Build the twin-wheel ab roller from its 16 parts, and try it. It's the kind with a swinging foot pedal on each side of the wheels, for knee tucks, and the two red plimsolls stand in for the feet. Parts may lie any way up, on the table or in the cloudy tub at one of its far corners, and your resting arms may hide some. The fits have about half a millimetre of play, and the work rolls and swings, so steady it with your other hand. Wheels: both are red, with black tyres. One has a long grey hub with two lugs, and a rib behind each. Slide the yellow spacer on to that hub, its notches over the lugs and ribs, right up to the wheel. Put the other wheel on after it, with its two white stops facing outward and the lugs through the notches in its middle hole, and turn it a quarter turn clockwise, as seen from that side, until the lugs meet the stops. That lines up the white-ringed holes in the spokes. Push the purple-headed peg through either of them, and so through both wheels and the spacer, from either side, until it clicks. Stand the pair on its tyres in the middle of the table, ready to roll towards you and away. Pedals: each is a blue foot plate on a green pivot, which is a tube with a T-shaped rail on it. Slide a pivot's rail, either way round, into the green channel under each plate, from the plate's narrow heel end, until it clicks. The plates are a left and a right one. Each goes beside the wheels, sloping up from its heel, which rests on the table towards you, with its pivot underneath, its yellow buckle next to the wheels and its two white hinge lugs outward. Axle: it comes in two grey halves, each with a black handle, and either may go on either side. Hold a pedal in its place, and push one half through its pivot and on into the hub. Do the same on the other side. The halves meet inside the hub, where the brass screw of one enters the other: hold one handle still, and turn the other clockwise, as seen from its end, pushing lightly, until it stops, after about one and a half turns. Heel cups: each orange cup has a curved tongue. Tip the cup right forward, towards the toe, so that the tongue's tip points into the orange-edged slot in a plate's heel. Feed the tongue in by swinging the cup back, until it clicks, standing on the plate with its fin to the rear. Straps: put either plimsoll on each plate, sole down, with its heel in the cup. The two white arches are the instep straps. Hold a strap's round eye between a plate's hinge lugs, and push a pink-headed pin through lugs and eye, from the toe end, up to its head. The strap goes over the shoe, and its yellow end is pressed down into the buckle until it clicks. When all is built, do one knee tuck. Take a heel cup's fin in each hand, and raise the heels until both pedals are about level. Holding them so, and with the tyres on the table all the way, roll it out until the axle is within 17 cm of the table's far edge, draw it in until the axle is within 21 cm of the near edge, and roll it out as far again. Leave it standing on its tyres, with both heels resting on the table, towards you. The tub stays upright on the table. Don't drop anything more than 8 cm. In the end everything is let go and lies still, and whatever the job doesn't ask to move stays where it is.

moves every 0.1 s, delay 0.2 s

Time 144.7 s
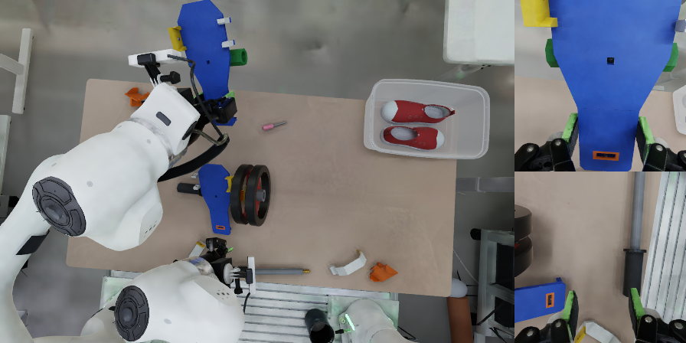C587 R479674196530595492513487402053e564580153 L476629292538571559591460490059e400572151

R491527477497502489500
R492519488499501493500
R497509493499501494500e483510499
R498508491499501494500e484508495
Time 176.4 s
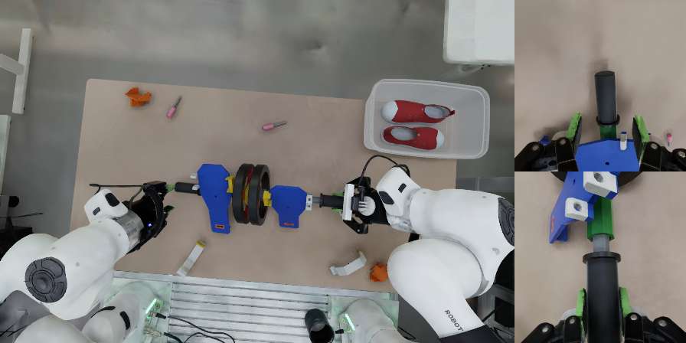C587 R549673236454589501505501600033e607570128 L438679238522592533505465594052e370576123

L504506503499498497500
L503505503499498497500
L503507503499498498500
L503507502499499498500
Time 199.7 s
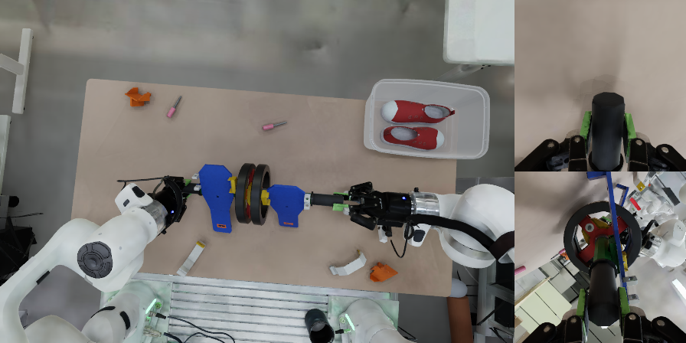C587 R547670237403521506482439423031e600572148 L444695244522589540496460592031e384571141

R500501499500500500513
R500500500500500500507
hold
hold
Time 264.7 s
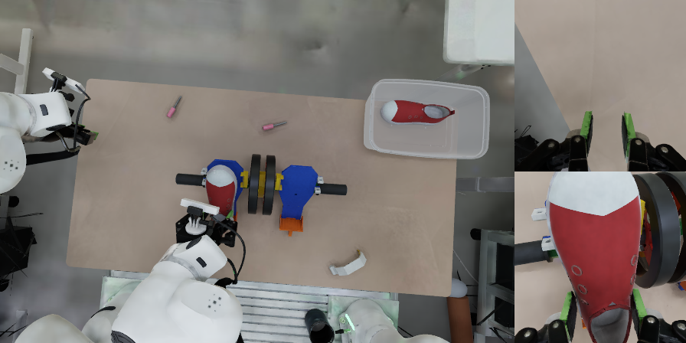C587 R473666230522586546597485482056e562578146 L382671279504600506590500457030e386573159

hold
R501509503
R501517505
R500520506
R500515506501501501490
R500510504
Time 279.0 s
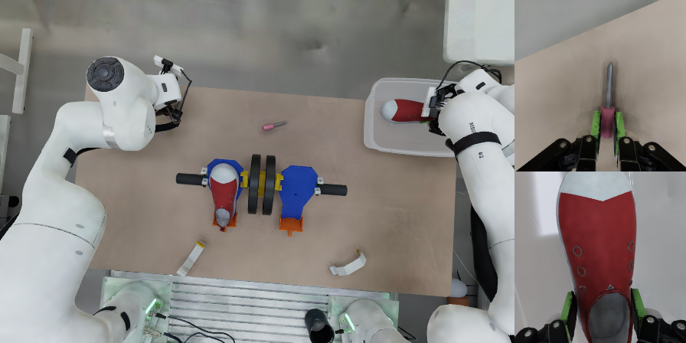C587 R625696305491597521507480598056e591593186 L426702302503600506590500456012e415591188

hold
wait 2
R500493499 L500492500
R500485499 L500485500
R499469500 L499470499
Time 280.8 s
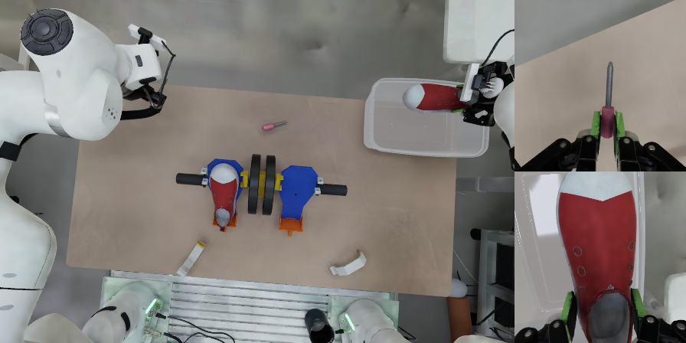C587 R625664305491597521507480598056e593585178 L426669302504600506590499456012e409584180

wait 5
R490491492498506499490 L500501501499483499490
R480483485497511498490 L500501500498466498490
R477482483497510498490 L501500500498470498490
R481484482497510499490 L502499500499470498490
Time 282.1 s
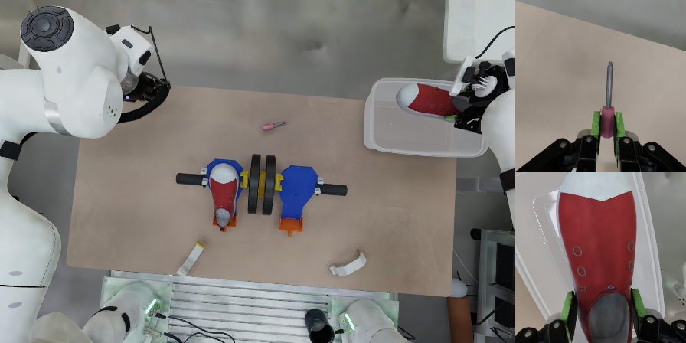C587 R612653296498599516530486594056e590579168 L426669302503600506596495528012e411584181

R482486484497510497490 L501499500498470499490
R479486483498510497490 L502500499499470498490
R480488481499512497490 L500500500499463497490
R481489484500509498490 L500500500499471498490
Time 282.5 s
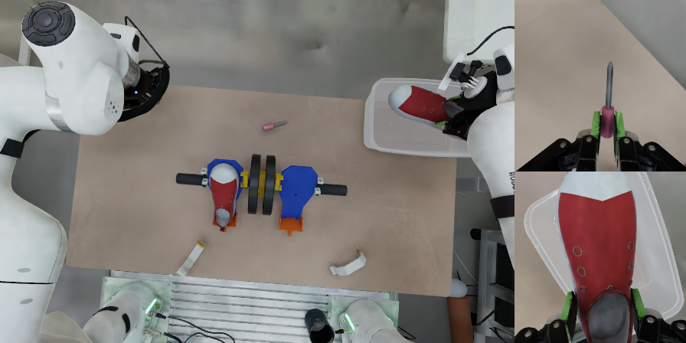C587 R604647289504599511545488588056e590576162 L427669302503600506569493572012e413585181

R480489483500510497490 L502500500498470498490
R480491482500512496490 L501500500498462497490
R478492484501509497490 L500499500499471498490
R479493483502509497490 L507497494496485495490
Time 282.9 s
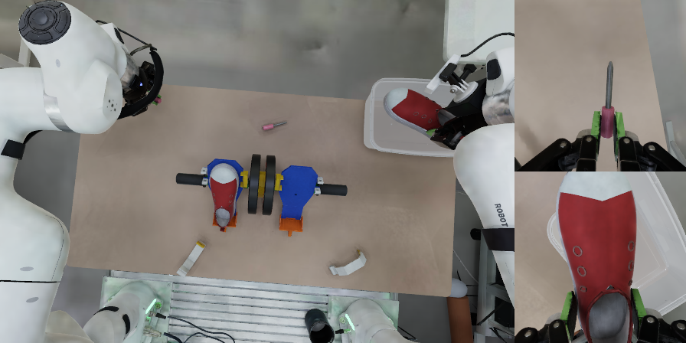C587 R595643282510599510559486580056e591574155 L426669302504600506522493597012e414586181

R480495481503512496490 L513495489493491491490
R477495483502509496490 L509495491494494492490
R478496483503509496490 L509495493495494492490
R481498482505511496490 L515495489494493490490
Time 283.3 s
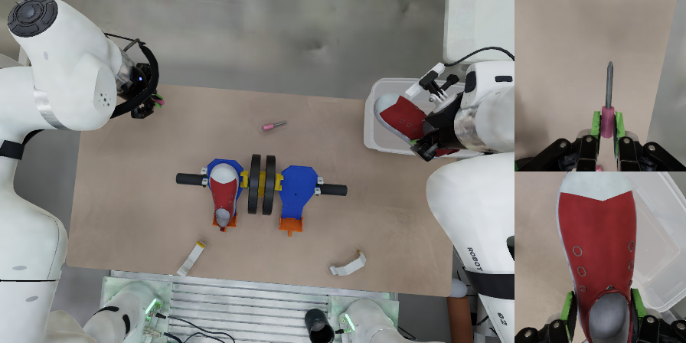C587 R585640275515598511569481570056e594572148 L429668300512599500505499600012e413586182

R478498483505508496490 L511494490495494491490
R478498483505508497490 L509493491495494491490
R479500483506511497490 L513495488493493490490
R479500484506508497490 L511496490494494492490
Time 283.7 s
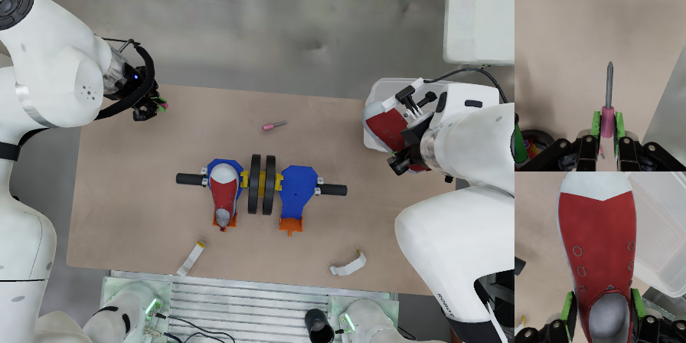C587 R577639268521597514578474557056e597571143 L434666296524597495495506600012e411585182

R479500483507507497490 L511495491495494491490
R480502484509509498490 L514493488494492489490
R479503485508506498490 L509495490495494491490
R479504484508506499490 L509495491495495492490
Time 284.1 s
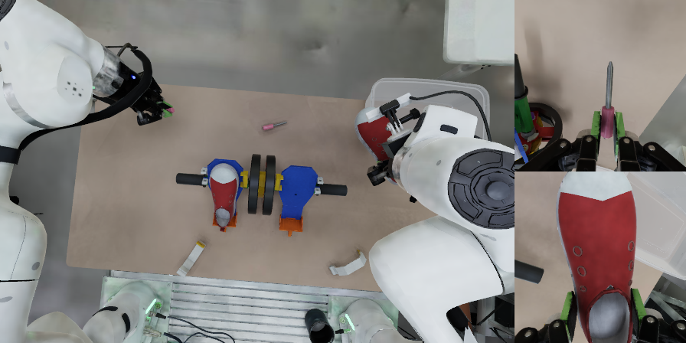C587 R568640261527594520584467543056e599570138 L439664291539592490485517597012e410584181

R480504484510509499490 L515494488493493490490
R480504485509506499490 L511495490495494491490
R480506485510505500490 L509494491495494491490
R480507486511507501490 L513492489494492490490
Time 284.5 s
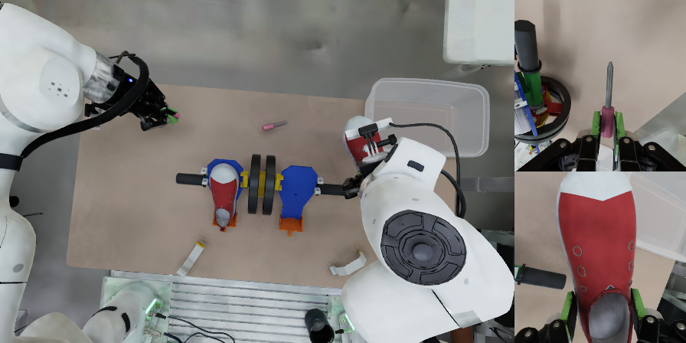C587 R558642253530591528587462530055e601570133 L443662287550586487479526594012e407583180

R481507485509505500490 L511495491495494492490
R481508485509504500490 L510495490495494492490
R480509487512506502490 L513493489494492490490
R481510486510504502490 L510495490495494491490
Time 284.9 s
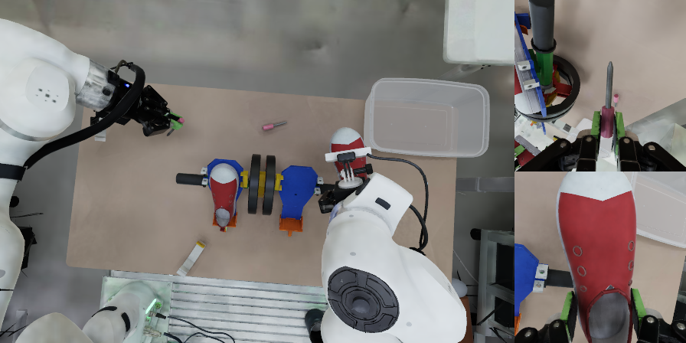C587 R551645248532587537590460516055e603570129 L447660284561578486473537589012e405581178

R482511486510503503490 L509494491496494491490
R482511488512505504490 L513492490494492490490
R482512486510503502490 L511495490495494491490
R482513486509502503490 L510495491496494492490
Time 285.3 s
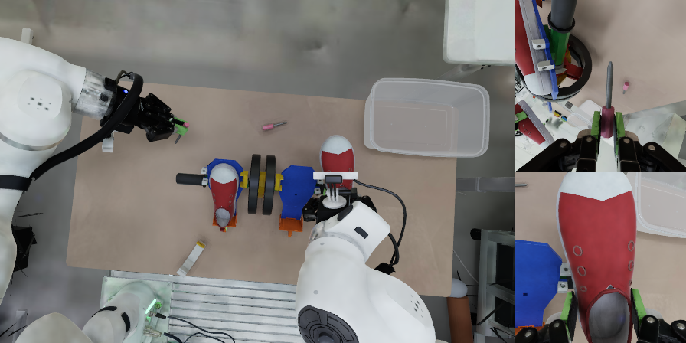C587 R542650242531583547593464503055e603570127 L452658279573567487470548582012e402579175

R481513489512503506490 L513492491494493490490
R483514487510502505490 L511494491495494491490
R484515486510502504490 L509495491496494492490
R484510491510503505490 L511493492495493492490
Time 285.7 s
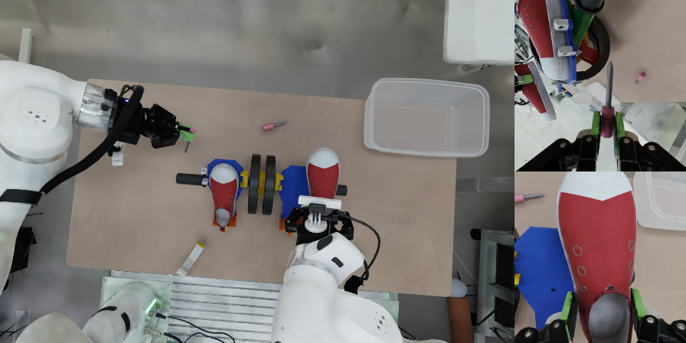C587 R534657235528578557595470494055e603570124 L456656276582557490469558575012e399577171

R482515488510502504490 L511493490495493492490
R490509494506501502490 L506496495498496495490
R493504497505500502490 L505496497499497496490
R492504496505500502490 L506496497498497496490
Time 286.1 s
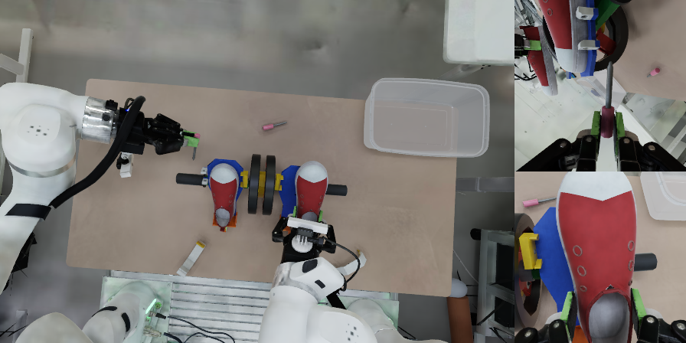C587 R528662232526572564596477487055e601570123 L460654273587548494469566568012e397576168

R491507493506500502490 L506496495498497495490
R492506495505501502490 L504497496499498496490
R494504497504500501490 L503497497499498497490
R495503497503500501490 L504497498499498498490
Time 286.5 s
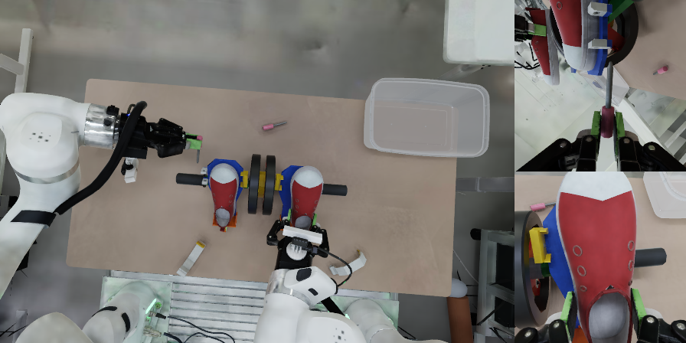C587 R525664229524569568597482484055e600570123 L461654271590543496470569565012e396575167

R495503497503500501490 L504496498499498497490
R495503497503500501490 L503496498499498497490
R495504497503500501490 L503497498499498497490
R497502498 L502497498
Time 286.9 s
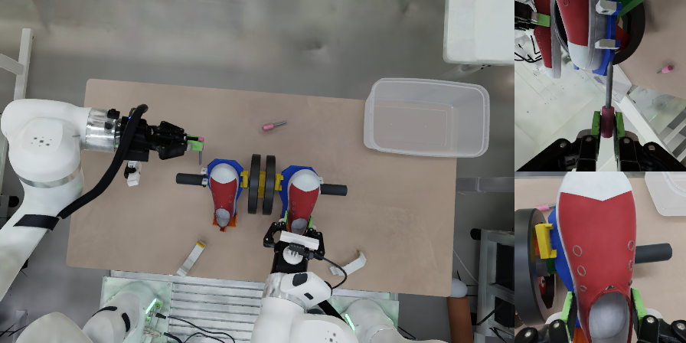C587 R523665228524567570597484483055e599570124 L463653270591540497470572563012e395575166

L502498499
L501498500
L501498500
L501498500
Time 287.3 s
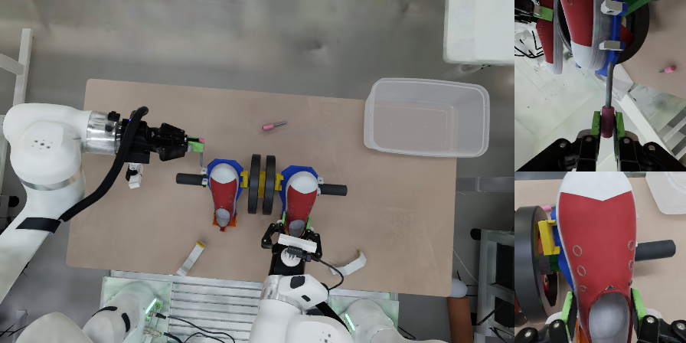C587 R522666228523566571597485482055e598570124 L463653270592539498471572562012e394575165

hold
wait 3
R500508502501501499490
R501516504
R500520505501502498490
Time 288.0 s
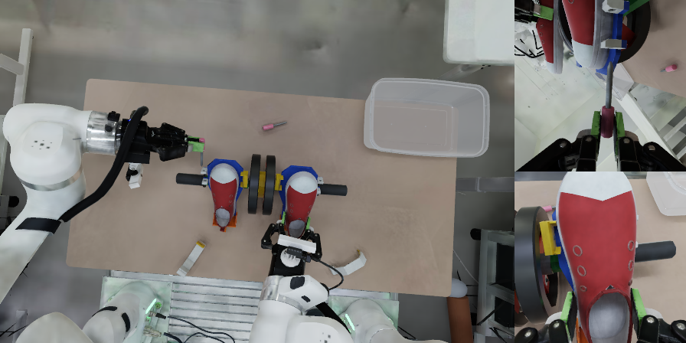C587 R523666228524566572597485482055e597570125 L463652270592539498471572563012e394575165

R499515505
R499510504
R500505502501501499490
R500505502
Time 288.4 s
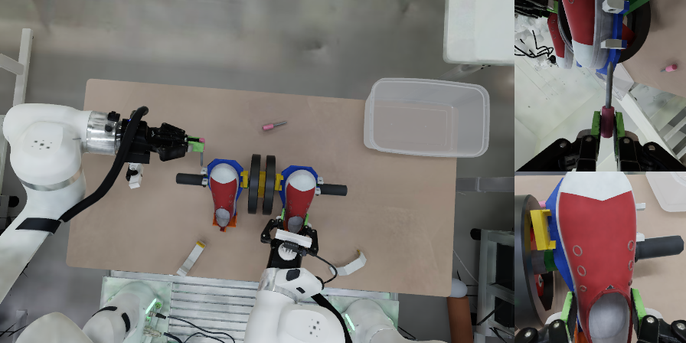C587 R523673229526565572597483480055e593570128 L463652270592539498471572563012e394575165

R499506502
R499508503
R499507503
R499505502
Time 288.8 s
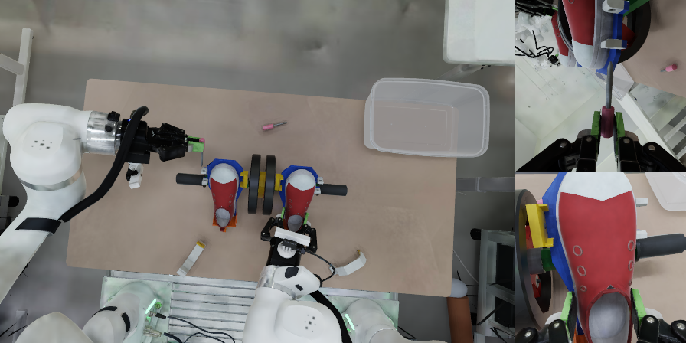C587 R523676230527564572596482480055e591570129 L463652270592539498471572563012e394575165

R500504501
R499504500
R499503499
R499503499
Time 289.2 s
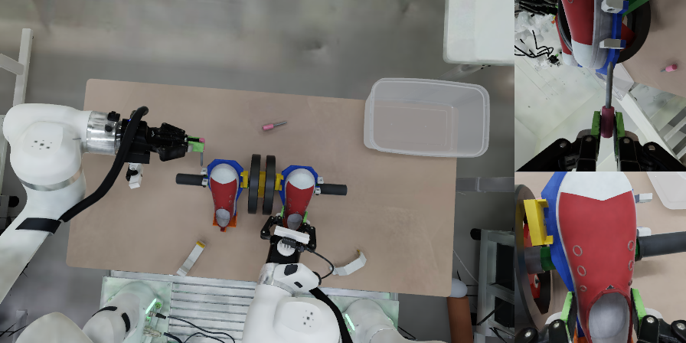C587 R523677230527564572596482480055e590570130 L463652270592539498471572563012e394575165

R499503499
R500503500
R500503500
R500503500
R500503500
R500503500
R500503500499500500514
R500503500499500500511
R500503500499500500511
hold
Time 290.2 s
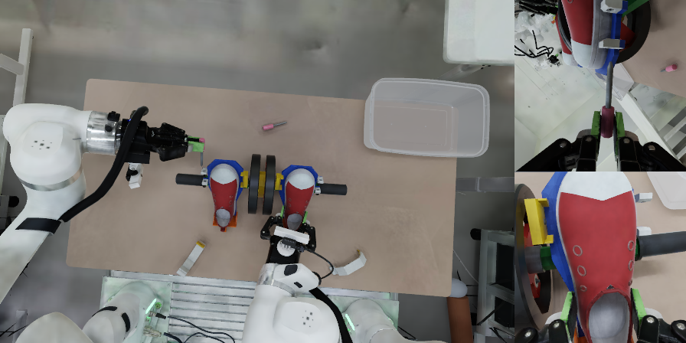C587 R523678230527564572596482480062e590570131 L463652270592539498471572563012e394575165

hold
hold
hold
hold
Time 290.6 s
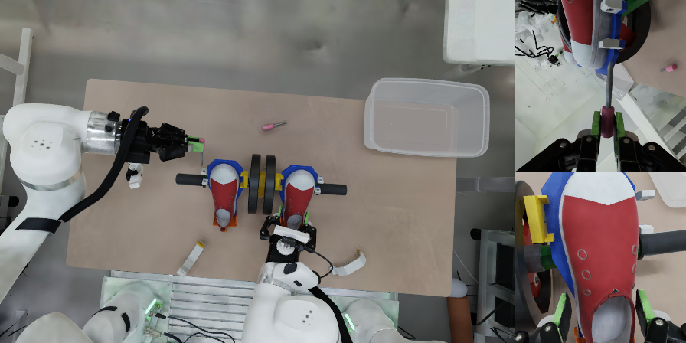C587 R523678230527564572596482480066e590570130 L463652270592539498471572563012e394575165

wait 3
R497494494
R495488488501500500500
R494478483
R495475481
R493467480
R492462477
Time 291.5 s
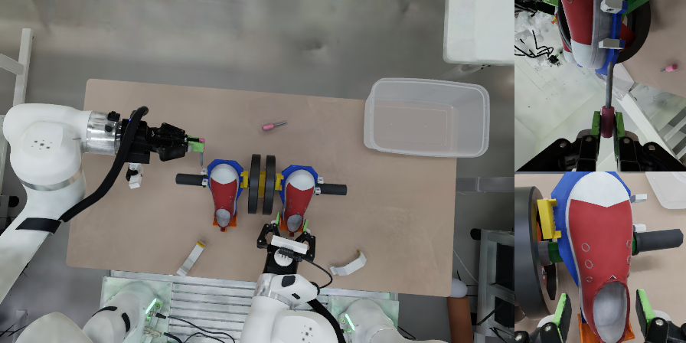C587 R520670224526564572596483480066e594570126 L463652270592539498471572563012e394575165

R495476486
R499494496
R501506503
R499501502
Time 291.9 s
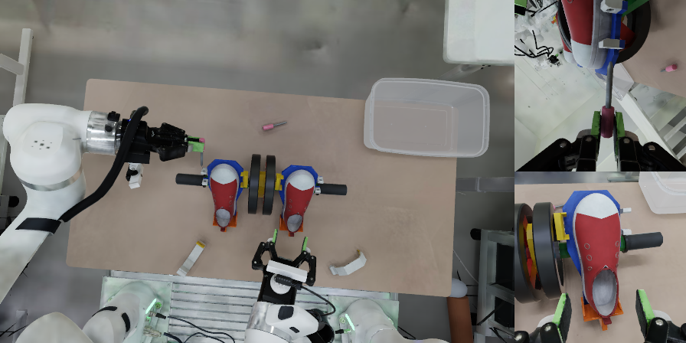C587 R519660218527564572596482480066e599570121 L463652270592539498471572563012e394575165

R499498501
hold
hold
hold
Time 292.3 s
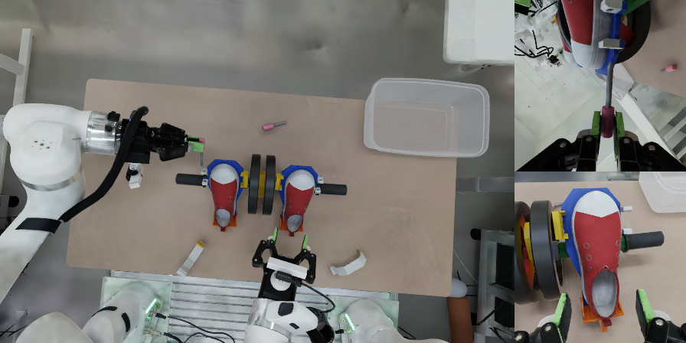C587 R519660219527564572596483480066e599570121 L463652270592539498471572563012e394575165

R504501501500501500500e499500500
R516504504497505499500e500500499
R533509506493510498500e501500497
R548512506488513499500e503501494
R558515503485516500500e505501491
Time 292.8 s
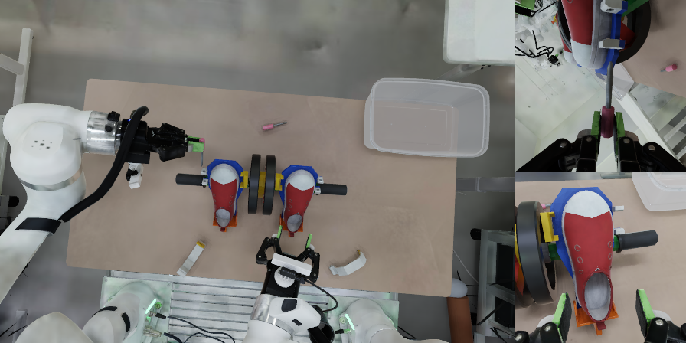C587 R526663220534566567594480473066e599570120 L463652270592539498471572563012e394575165

R566517497482519501500e505502489
R567520489480520503500e502502489
R564520481478521506500e501502487
R560519473477522510500e500503484
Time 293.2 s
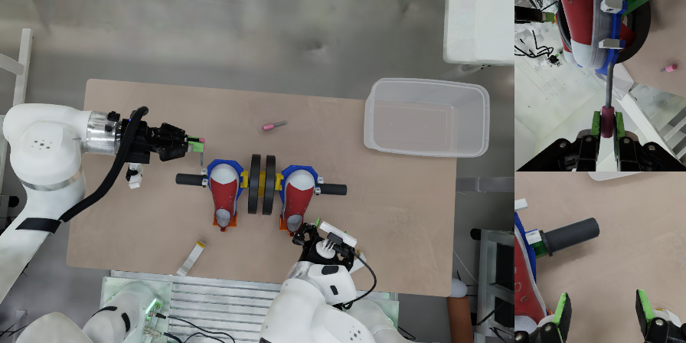C587 R553670220548580536584471453066e600571117 L463652270592539498471572563012e394575165

R550517468477521514500e498503484
R539515465479520518500e496503483
R527512465481519521500e494504482
R516508468485518524500e491504483
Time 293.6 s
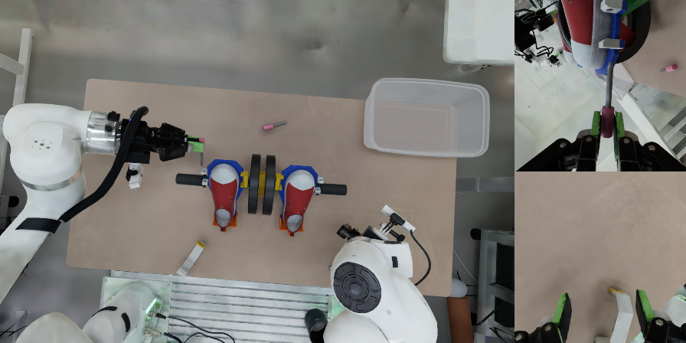C587 R576678207536593491571467438066e599572112 L463652270592539498471572563012e394575165

R507503474489517526500e490504484
R500499480493515526500e489505484
R495495487496514525500e488504488
R493493493499512523500e488503491
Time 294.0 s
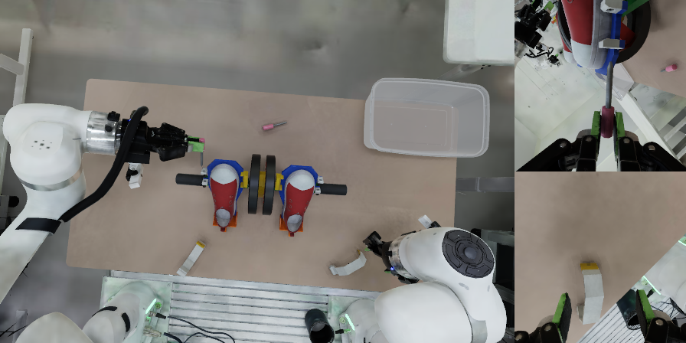C587 R580680196496595469563478425066e595573106 L463652270592539498471572563012e394575165

R494491498501510520500e489503491
R495491500503508516500e490503492
R496492502503506512500e492502495
R497495501502503507500e495502497
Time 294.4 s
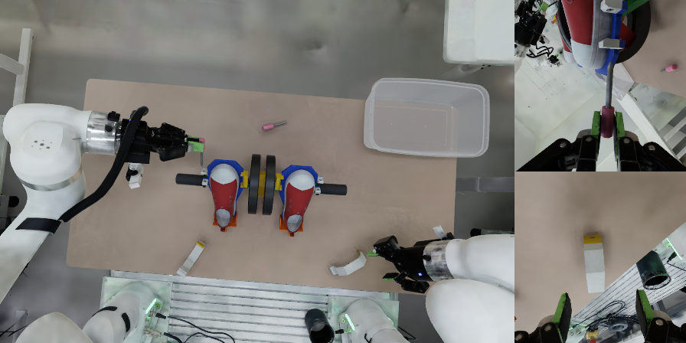C587 R578676195463589472554495416066e591574102 L463652270592539498471572563012e394575165

R498498500501501503500e499500499
hold
hold
hold
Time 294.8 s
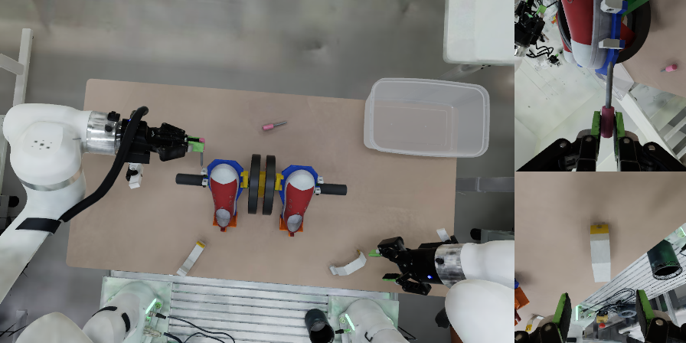C587 R578675195457587474552500414066e589575101 L463652270592539498471572563012e394575165

hold
hold
hold
hold
hold
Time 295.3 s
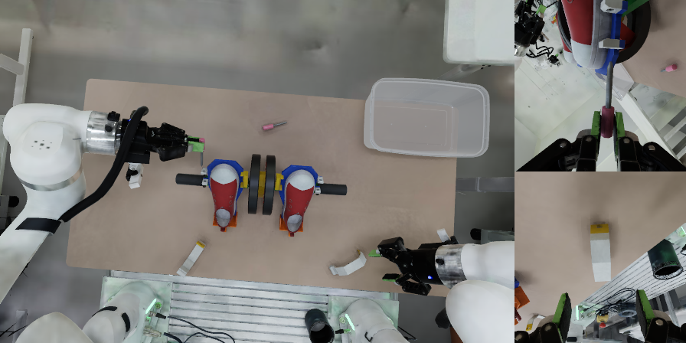C587 R577675195457587474552500414066e590575101 L463652270592539498471572563012e394575165

R499514500500500500476
R497528500500500500476
R494531498500500500479
R493522498500500500489
R493512497
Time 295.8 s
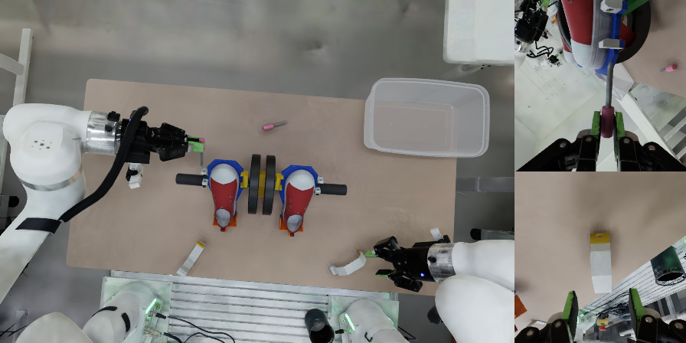C587 R576684194457586474551500414044e590574103 L463652270592539498471572563012e394575165

R493512497
R494512497
R494512498
R497507499500500500460
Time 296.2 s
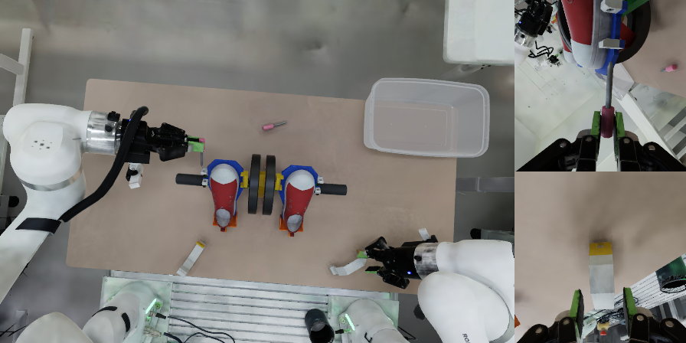C587 R574689192457586475551500414042e590573105 L463652270592539498471572563012e394575165

R499503500500500500460
R500499501500500500462
R500499501500500500472
R500500501500500500474
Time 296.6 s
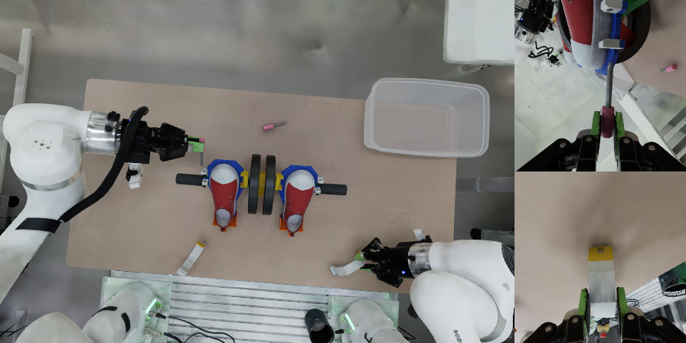C587 R573691192457586475551501414026e591573105 L463652270592539498471572563012e394575165

R500500500500500500474
R500500500500500500474
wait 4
R500491500
R500482500
R501461500
R501449498
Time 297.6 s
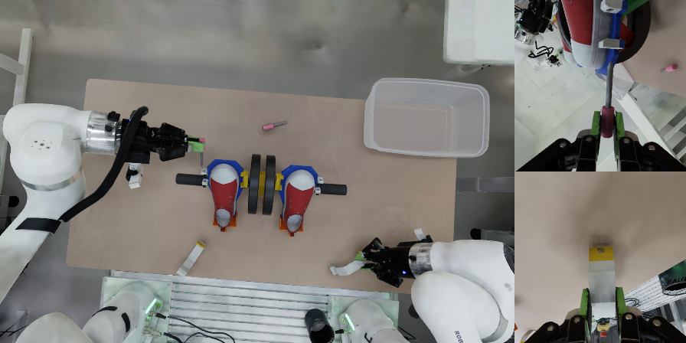C587 R572688193456586475551501414026e590574102 L463652270592539498471572563012e394575165

R501443498
R502446498
R502471499
R502492500
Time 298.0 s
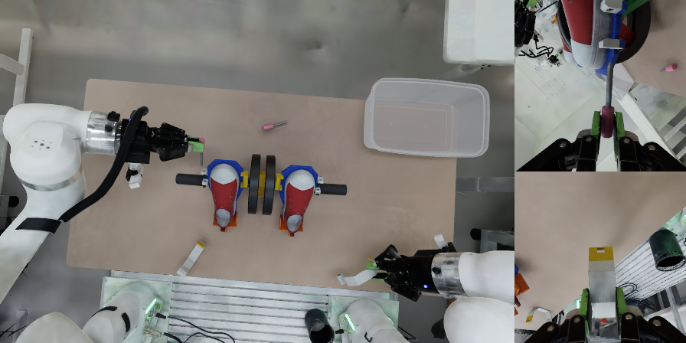C587 R572665192456587475551501414026e589578094 L463652270592539498471572563012e394575165

R501506499
R501502501
hold
hold
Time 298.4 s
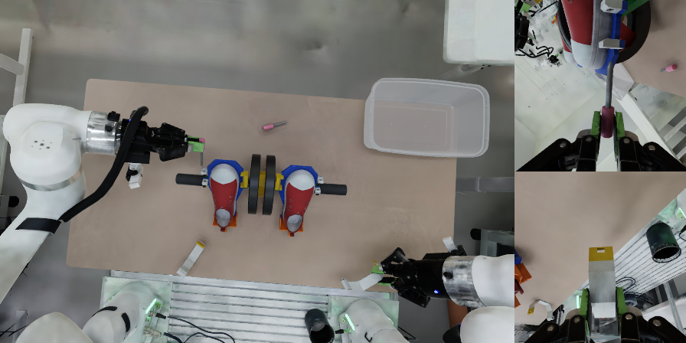C587 R573664192456586475551501414026e589578093 L463652270592539498471572563012e394575165

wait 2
R490494510502502499490
R481489521504503499490
R475486525504503500490
R477488524504504500490
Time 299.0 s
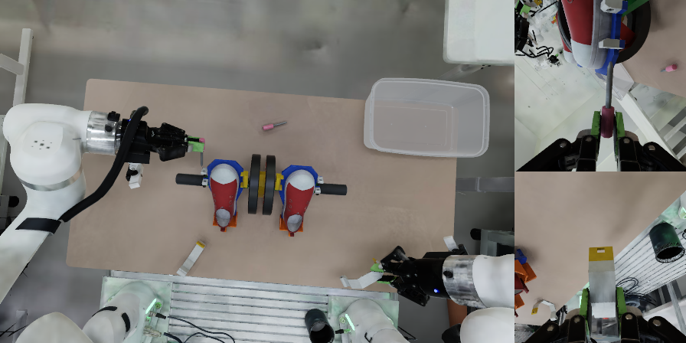C587 R569661196457588479549503413026e589578094 L463652270592539498471572563012e394575165

R478489525504504500490
R477488524505504500490
R477488524504504500490
R478488525504504500490
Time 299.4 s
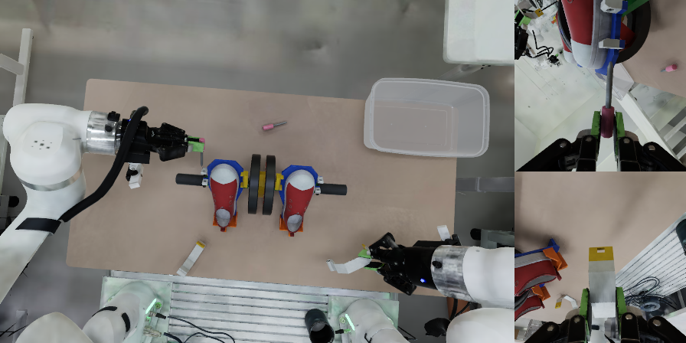C587 R559656206456589487544509411026e589577097 L463652270592539498471572563012e394575165

R476488524504504500490
R477488525505504500490
R478488524505504500490
R477488524504504499490
